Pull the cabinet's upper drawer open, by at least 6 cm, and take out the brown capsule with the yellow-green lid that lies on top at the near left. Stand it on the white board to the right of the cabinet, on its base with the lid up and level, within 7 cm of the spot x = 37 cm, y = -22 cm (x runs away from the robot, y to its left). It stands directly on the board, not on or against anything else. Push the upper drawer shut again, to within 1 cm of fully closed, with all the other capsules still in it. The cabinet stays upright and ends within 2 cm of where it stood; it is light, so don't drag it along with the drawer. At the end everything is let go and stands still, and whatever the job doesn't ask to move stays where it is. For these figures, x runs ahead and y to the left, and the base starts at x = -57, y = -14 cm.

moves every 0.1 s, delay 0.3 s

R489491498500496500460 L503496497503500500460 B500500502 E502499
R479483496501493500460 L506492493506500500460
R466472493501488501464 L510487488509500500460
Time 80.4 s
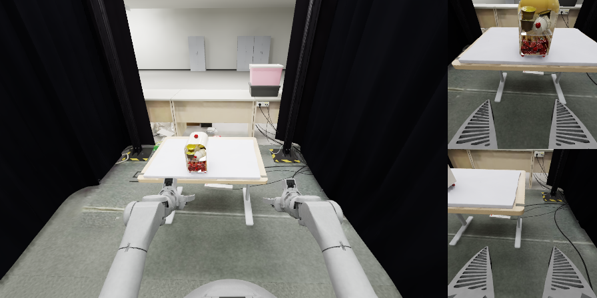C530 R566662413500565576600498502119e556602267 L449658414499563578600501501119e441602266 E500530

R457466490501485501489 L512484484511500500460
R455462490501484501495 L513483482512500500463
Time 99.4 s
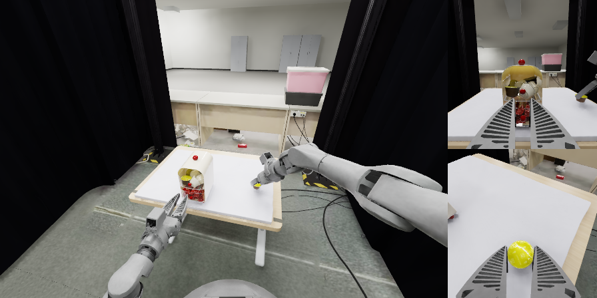C529 R546659437479579557593499536052e578571311 L459637392524504597597502476028e428601232 E500530

hold
hold
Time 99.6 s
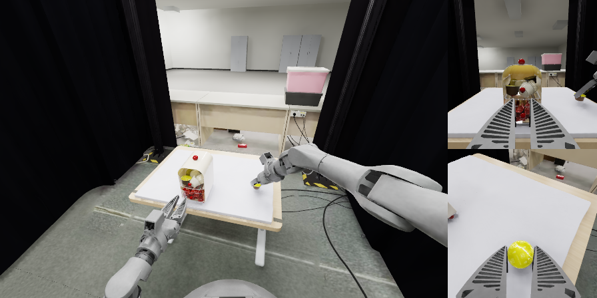C529 R546659437479579557593499536052e578571311 L458637391524505597597502476028e428601231 E500530

hold
R500502500
R500504500
R500504500
R500504500
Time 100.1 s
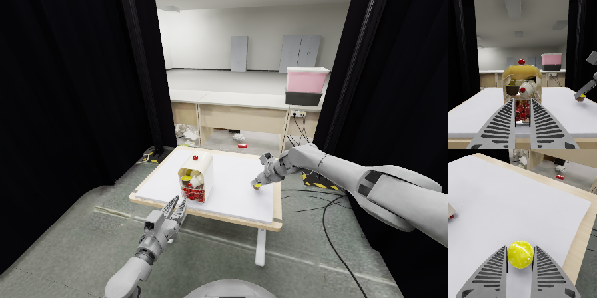C529 R546660437479580557593499535052e578571311 L458637390524505597597502476028e428601230 E500530

R499505500
R499505500
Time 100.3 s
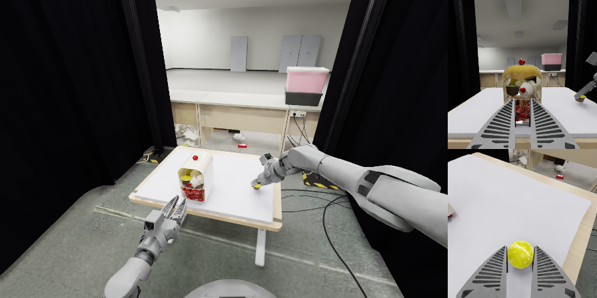C529 R546660437479580557594499535052e578571310 L458637390524505597597502476028e428601230 E500530

R499505499
R500505500
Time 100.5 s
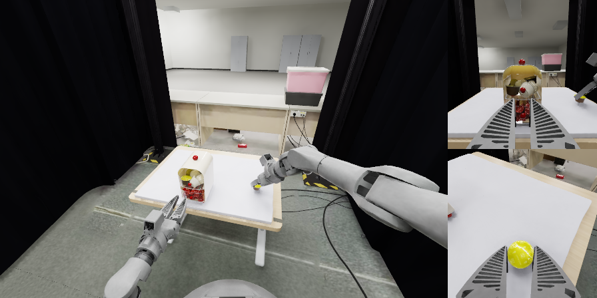C529 R546661437479580557594499535052e577572311 L458637390524505597597502476028e428601230 E500530

R499504500
R500500500
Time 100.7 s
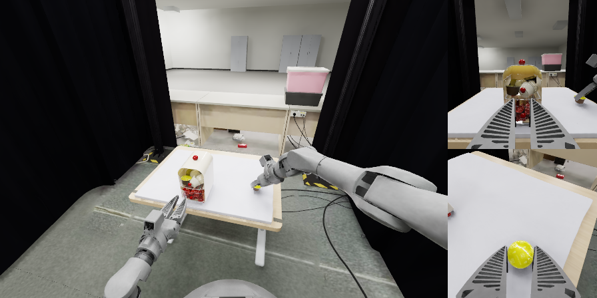C529 R546662437479580557594499535052e577572311 L458637390524505597597502476028e428601230 E500530

R500500500
hold
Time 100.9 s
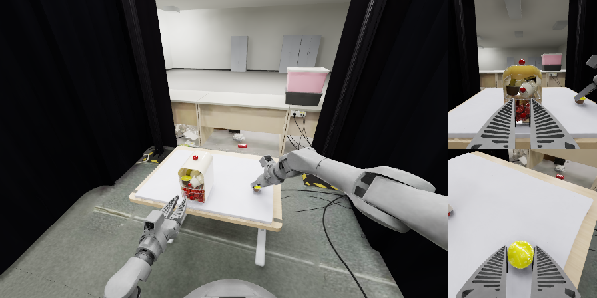C529 R546663438479579557594499535052e576572310 L458637390524504597597502476028e428601230 E500530

R500499499
R500498499
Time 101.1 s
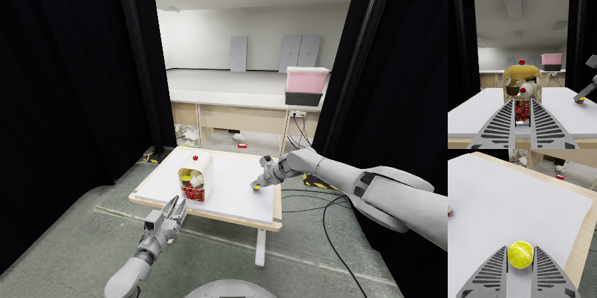C529 R546663438479579557594499535052e576572311 L458637390524504597597502476028e428601230 E500530

R501499499
hold
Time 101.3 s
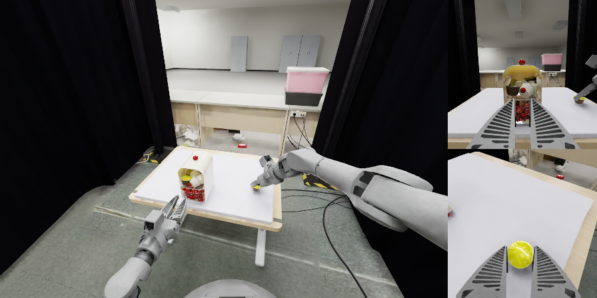C529 R546663438479579557594499535052e576572311 L458637390524504597597502476028e428601230 E500530

R501499500500500500519
R501499500500500500519
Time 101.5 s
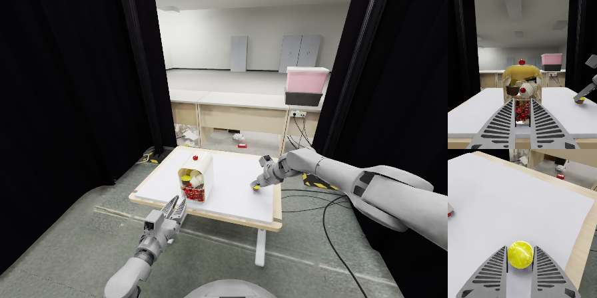C529 R545663438479579557593499536052e576572311 L458637390524504597597502476028e428601230 E500530

R501499500500501500513
hold
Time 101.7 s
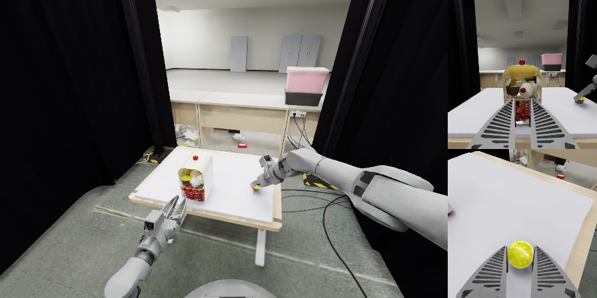C529 R546663438479579557593499536056e576572311 L458637390524504597597502476028e428601230 E500530

hold
hold
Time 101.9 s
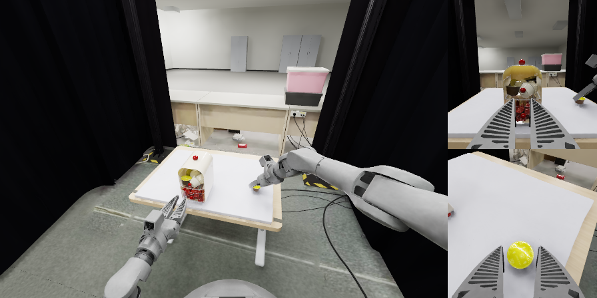C529 R546662438479579557593499536069e576572311 L458637390524504597597502476028e428601230 E500530

hold
R501491496
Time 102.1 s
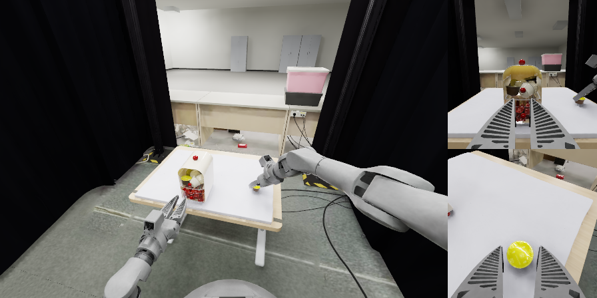C529 R546663438479579557593499535071e576572311 L458637390524504597597502476028e428601230 E500530

R503482492
R507471487
R509465484
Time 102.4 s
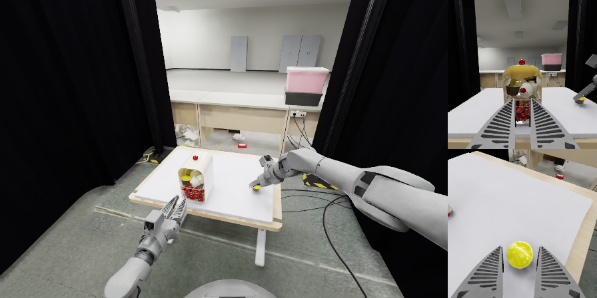C529 R546662437479579557594499535071e577572310 L458637390524504597597502476028e428601230 E500530

R509469486
R508477488
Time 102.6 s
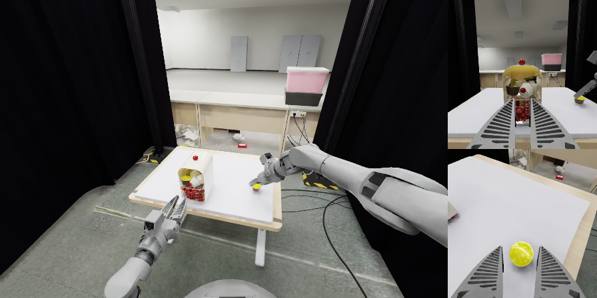C529 R546657436479579557594500535071e582572309 L458637390524504597597502476028e428601230 E500530

R504489493
R502497498
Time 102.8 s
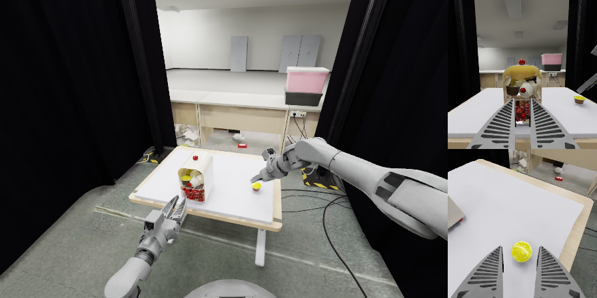C529 R547650433479579557594500535071e587572307 L458637390524504597597502476028e428601230 E500530

hold
hold
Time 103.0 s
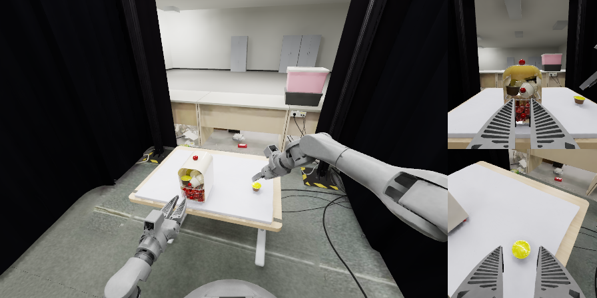C529 R548646431479579557594500535071e590571306 L458637390524504597597502476028e428601230 E500530

hold
hold
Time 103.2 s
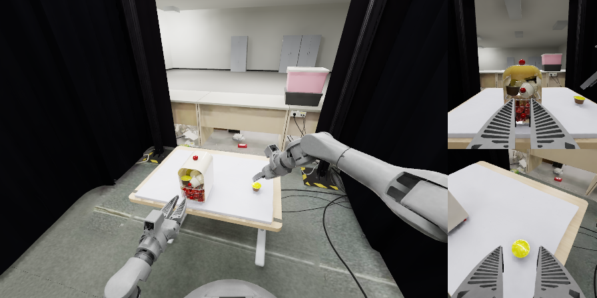C529 R548645431479579557594499535071e591571306 L458637390524504597597502476028e428601230 E500530

hold
hold
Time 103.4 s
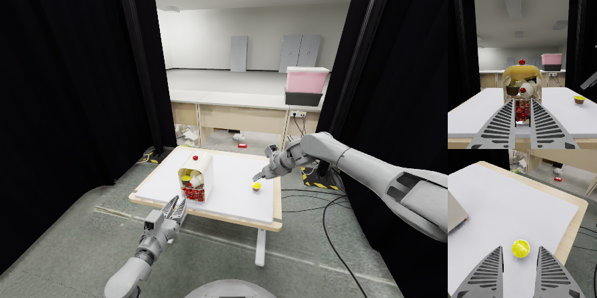C529 R548645431479579557594499535071e591571306 L458637390524504597597502476028e428601230 E500530

hold
hold
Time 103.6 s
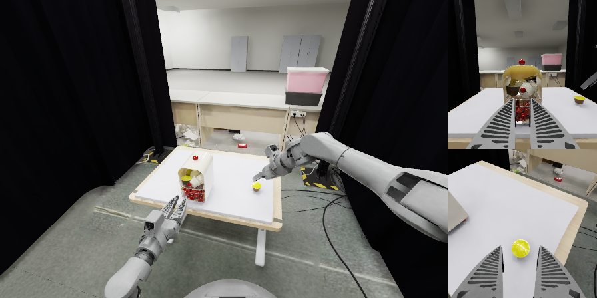C529 R548645431479579557594499535071e591571306 L458637390524504597597502476028e428601230 E500530

hold
hold
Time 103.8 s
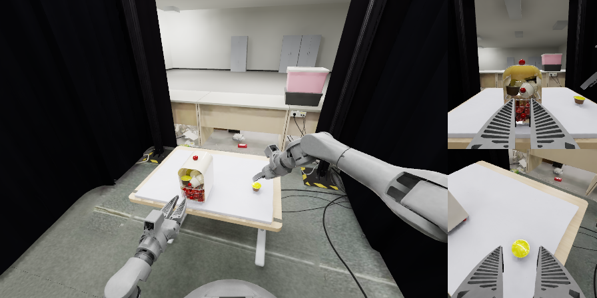C529 R548645431479579557594499535071e591571306 L458637390524504597597502476028e428601230 E500530

hold
hold
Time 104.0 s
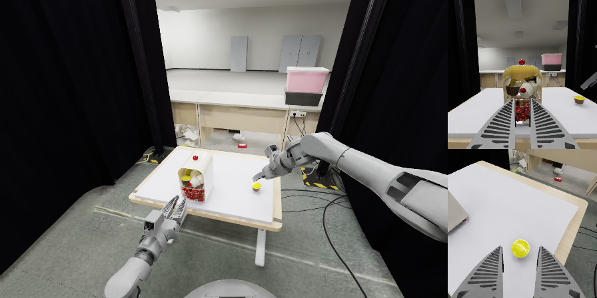C529 R548645431479579557594499535071e591571306 L458637390524504597597502476028e428601230 E500530

hold
hold
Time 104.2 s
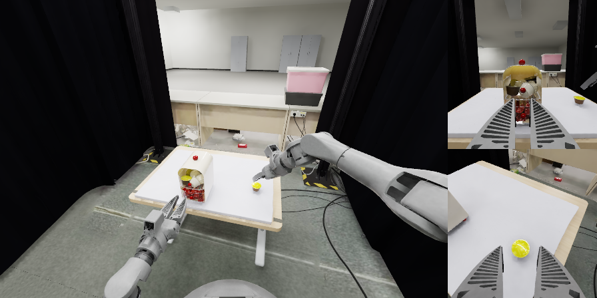C529 R548645431479579557594499535071e591571306 L458637390524504597597502476028e428601230 E500530

done
